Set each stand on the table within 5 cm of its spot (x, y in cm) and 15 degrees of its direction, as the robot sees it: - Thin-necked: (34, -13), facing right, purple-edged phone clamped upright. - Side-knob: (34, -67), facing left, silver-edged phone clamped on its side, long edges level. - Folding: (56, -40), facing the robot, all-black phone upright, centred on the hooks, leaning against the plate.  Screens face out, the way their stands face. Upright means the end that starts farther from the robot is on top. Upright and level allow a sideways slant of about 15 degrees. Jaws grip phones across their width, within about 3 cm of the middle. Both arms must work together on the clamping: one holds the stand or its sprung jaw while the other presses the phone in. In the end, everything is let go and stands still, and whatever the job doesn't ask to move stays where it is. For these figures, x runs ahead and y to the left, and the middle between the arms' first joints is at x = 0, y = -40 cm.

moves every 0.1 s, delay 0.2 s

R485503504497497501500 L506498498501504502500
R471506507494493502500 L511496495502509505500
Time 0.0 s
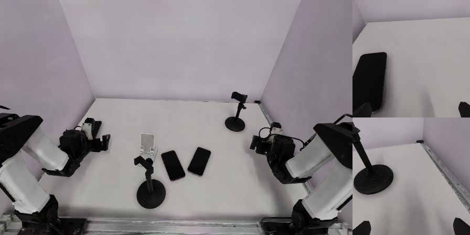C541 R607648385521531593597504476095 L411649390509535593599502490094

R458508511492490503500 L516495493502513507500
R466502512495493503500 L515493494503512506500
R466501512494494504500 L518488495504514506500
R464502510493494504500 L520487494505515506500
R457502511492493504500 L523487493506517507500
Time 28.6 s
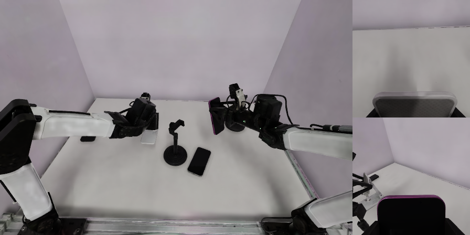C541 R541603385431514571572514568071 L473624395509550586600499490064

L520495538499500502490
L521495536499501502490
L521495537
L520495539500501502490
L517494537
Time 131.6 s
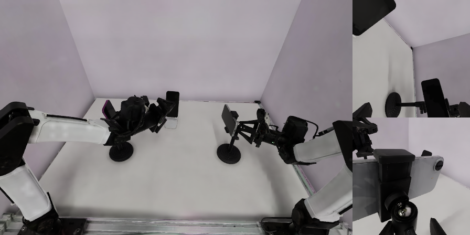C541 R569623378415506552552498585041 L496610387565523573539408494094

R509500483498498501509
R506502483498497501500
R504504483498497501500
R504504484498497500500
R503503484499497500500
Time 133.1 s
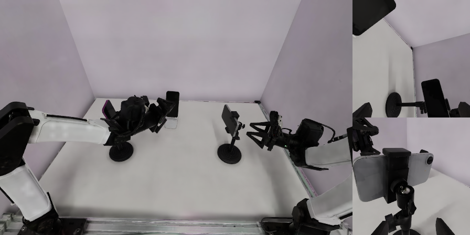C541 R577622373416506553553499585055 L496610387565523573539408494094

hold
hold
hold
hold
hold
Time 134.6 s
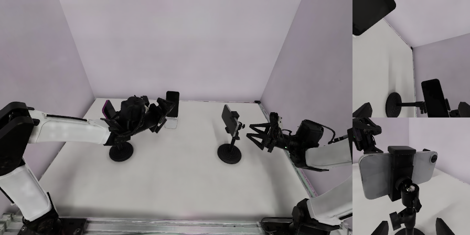C541 R577622372415506552552500585055 L496610387565523573539408494094

done
